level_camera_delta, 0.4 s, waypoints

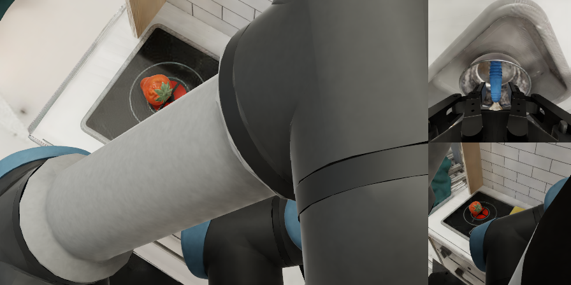R 218 900 191, 40 91 13, -31 0 95, 35. Camera 962, 0 94 33, 100 0 0

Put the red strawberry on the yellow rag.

R410430550506526513520
